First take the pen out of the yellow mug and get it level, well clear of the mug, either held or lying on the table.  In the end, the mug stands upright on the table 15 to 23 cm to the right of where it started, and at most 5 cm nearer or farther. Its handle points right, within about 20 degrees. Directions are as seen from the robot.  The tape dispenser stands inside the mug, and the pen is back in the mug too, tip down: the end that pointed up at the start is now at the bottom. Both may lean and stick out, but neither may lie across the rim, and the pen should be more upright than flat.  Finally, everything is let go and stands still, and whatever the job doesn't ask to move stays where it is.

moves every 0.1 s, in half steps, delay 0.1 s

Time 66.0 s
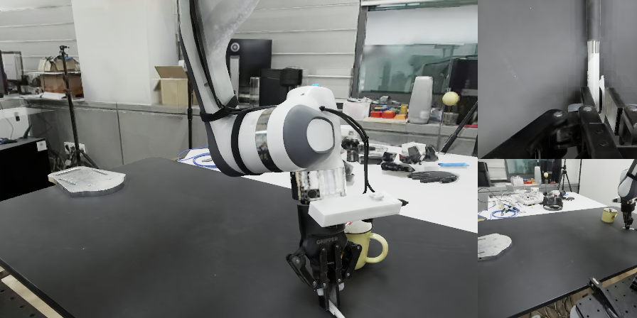C517 R540597368510595471406500466013e466446352

R500502502500500500487
R500502502500500500487
R500468502507498503487
R500434502513498506490
R502408510529498511490
R499390515542496516490
R500392531549494521490
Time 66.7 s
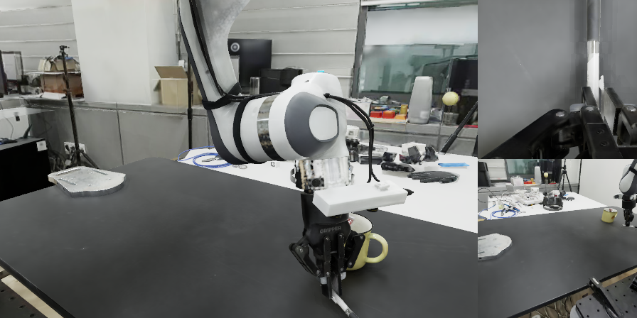C517 R541589370508598480406500466013e465441346

R503400544553494522490
R504410560553492522490
R504418573553492522490
R509418576553492520490
R518416578555492520490
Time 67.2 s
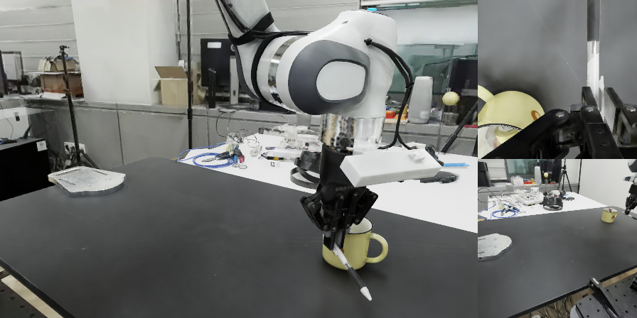C517 R541572379494599510407498464013e464433330

R521412575557492519490
R525408573557494519490
R527408572557494519490
R529410574559494519490
R532418577561494519490
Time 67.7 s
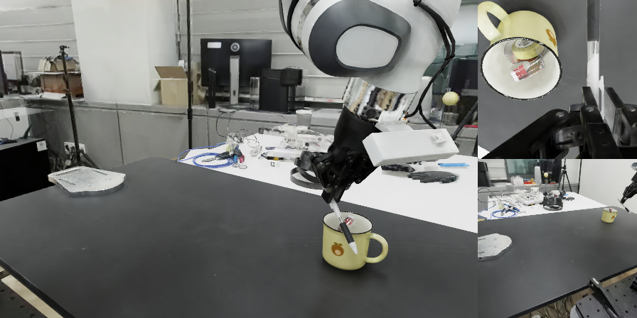C517 R542555391481590538408497461013e466433321

R536426580561494519490
R539442582561496519490
R540458580558496517490
R540472568550498515490
R540488559543500510490
